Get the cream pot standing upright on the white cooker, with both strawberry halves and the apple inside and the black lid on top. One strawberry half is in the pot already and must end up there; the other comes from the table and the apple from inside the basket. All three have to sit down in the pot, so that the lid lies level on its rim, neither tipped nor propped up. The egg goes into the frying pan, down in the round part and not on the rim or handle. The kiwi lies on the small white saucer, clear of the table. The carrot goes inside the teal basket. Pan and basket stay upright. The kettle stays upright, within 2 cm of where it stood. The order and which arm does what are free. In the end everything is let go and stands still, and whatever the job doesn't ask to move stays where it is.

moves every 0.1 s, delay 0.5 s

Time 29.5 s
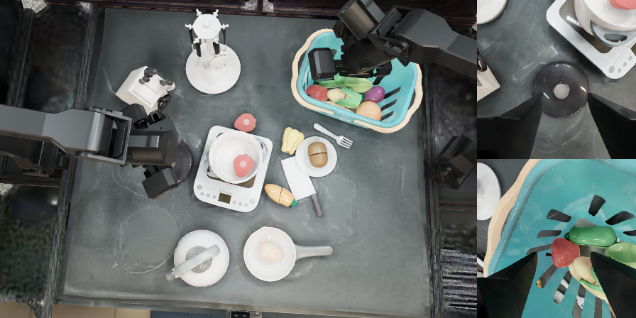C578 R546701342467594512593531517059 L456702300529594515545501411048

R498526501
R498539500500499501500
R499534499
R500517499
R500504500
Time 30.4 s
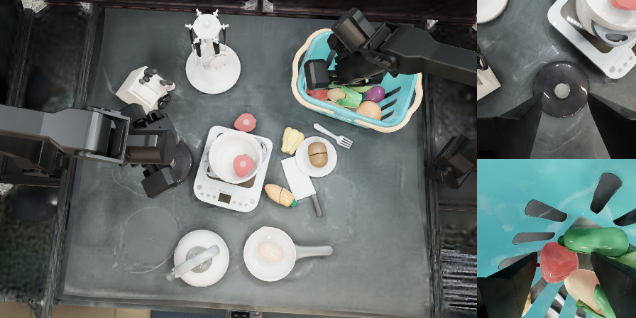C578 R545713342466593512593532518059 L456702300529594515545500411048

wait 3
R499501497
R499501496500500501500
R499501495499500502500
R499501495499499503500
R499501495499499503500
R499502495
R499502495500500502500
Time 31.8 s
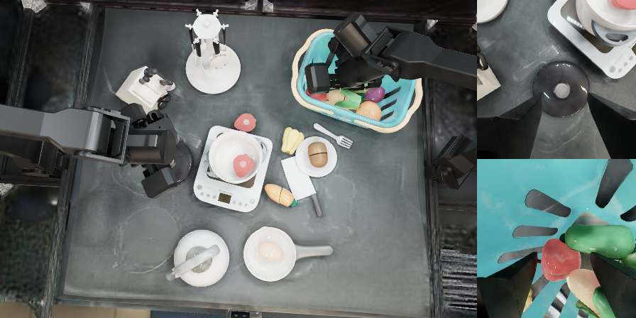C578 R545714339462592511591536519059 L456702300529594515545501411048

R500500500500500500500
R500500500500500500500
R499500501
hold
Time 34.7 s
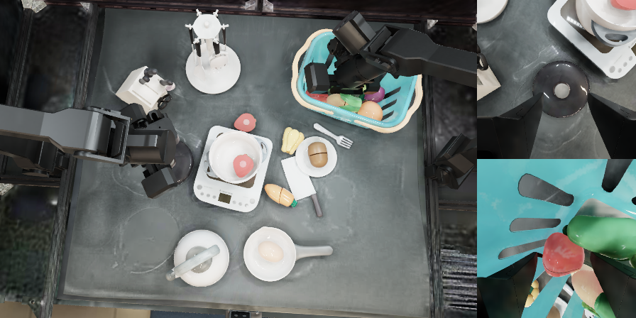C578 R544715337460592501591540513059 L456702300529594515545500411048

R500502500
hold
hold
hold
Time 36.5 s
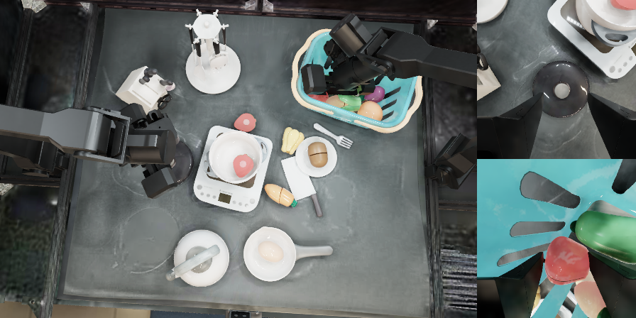C578 R542716337458591502590542514045 L456702300529594515545500411048

R500450500
R500447499
R500448500
R488451491501494500490
R477453482501487500490
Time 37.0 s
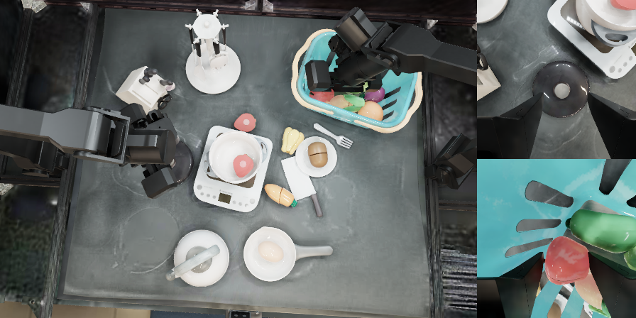C578 R544708338461592501591539513045 L456702300529594515545500411048

R472456477501484500490
R472456479500485501490
R483473487500491501490
R494490495500497501490
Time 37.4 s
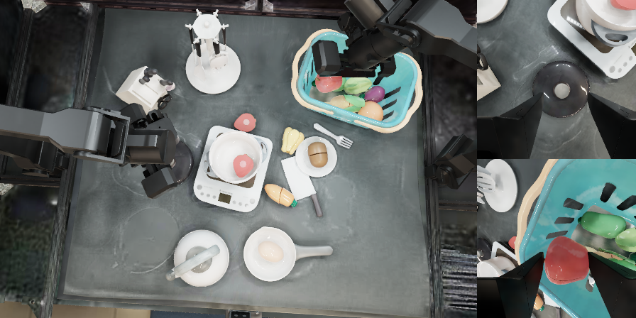C578 R543688337461592501591539515045 L456702300529594515545500411048

hold
hold
hold
hold
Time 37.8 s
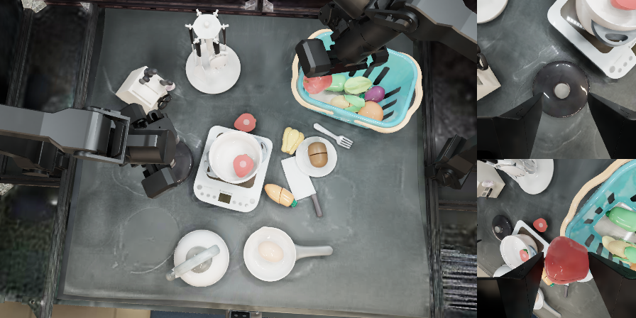C578 R532673328461592493586539532044 L456702300529594515545500411048

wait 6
R499500500501498500490
R494502499503494500490
R487505497507488500490
R479508494510482500490
R473509492512476500490
R469512489514473500490
R465514485516469501490
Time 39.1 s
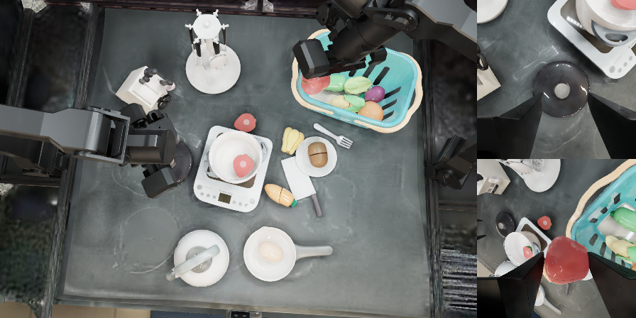C578 R532673328461592493585539535044 L456702300529594515545500411048

R463516482517467501490
R462517478518465501490
R461518474518465501490
R462518472519465501490
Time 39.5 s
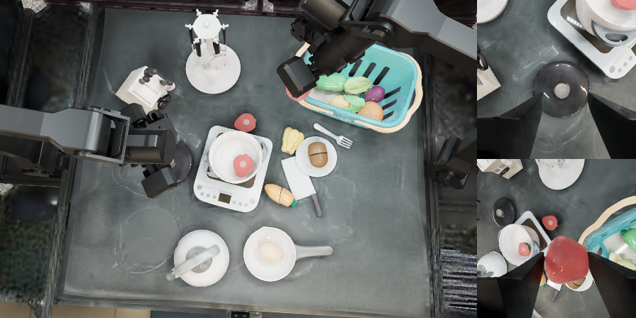C578 R522677325462593495569531565044 L456702300529594515545500411048

R465519470518466501490
R467518469517468501490
R471516469515471501490
R476514473513475501490
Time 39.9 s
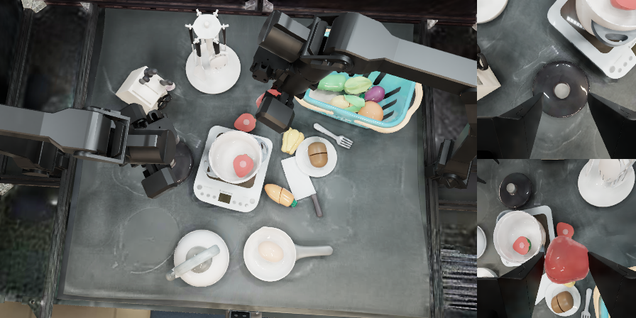C578 R508684316462592499529513595044 L456702300529594515545500411048

R481512477511479501490
R486510482508485501490
R492506489505491500490
R497503496502497500490
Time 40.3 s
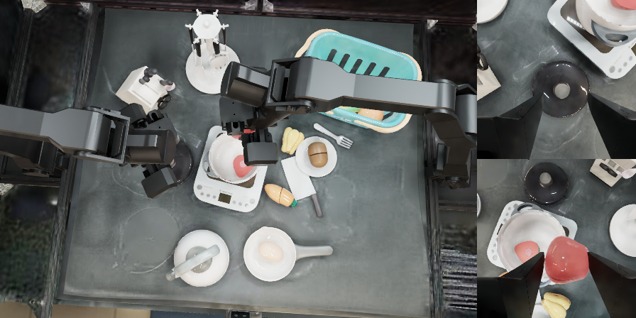C578 R495692304460592502484491598044 L456702300529594515545500411048

hold
hold
hold
hold
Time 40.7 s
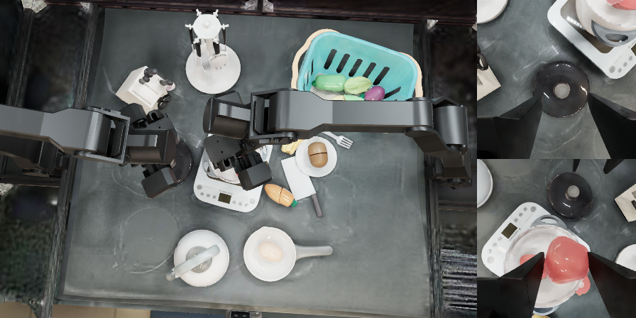C578 R490696296459591502462481591044 L456702300529594515545500411048

hold
hold
hold
hold
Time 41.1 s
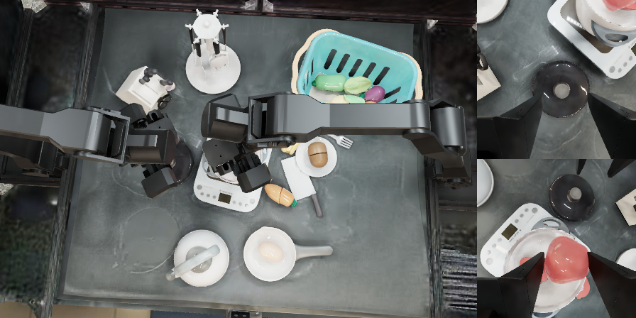C578 R489696296459591503462480590043 L456702300529594515545500411048

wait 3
R500501501500500500504
hold
R500500500500500500490
hold
R500505500500500500504
R500509501
R500512500
R499510501500500500490
R499509500
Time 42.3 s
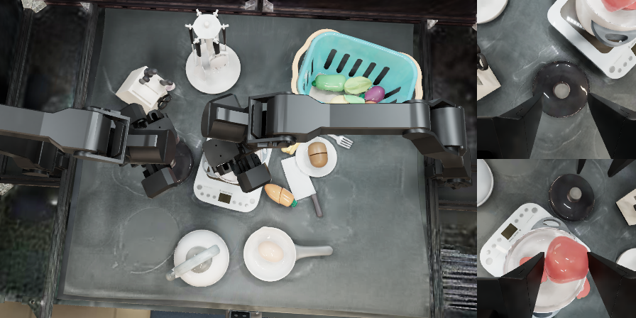C578 R489696296459591503462480590043 L456702300529594515545500411048

R499508500500500500504
R500509499
R500507500
R500506500
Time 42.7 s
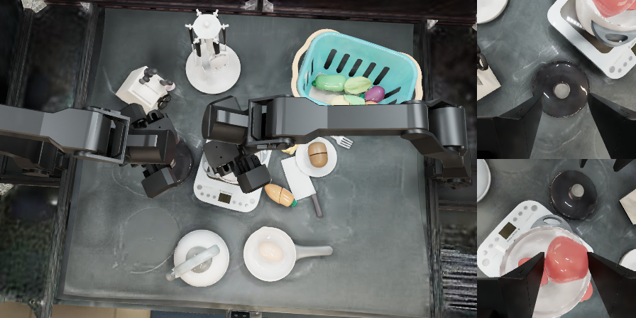C578 R489700296459591503462480590043 L456702300529594515545500411048

R500506500500500500490
R500505500
R499504498500500500504
R499503497
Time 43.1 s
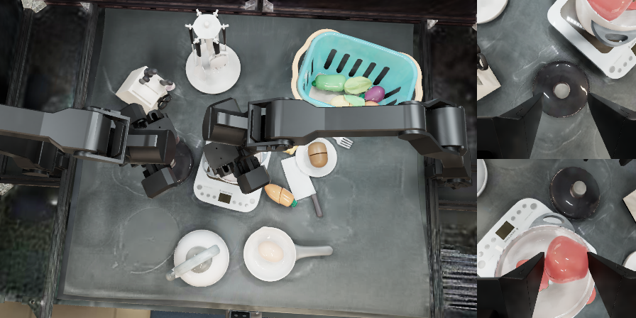C578 R489703296459591503462480590043 L456702300529594515545500411048

R499503496
R499504496
R498504497500500500490
R499504496
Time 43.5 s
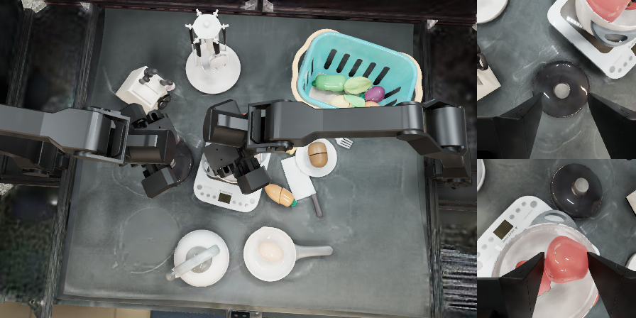C578 R489705296458591503462480590043 L456702300529594515545500411048

R499504496500500500504
R499504496
R499504497
R499504497
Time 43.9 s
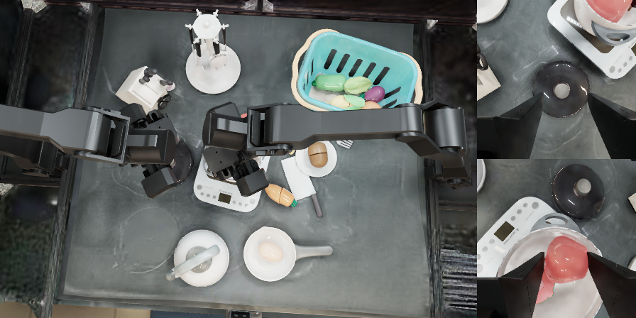C578 R489706295458591503462479590043 L456702300529594515545500411048

R500504497
R500504498
R500503497
R500503498
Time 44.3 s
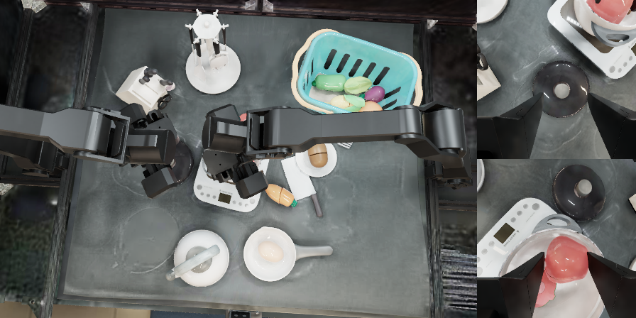C578 R488706295458590504463478590043 L456702300529594515545500411048

R500503498
R500503498
R500503498
R500503498
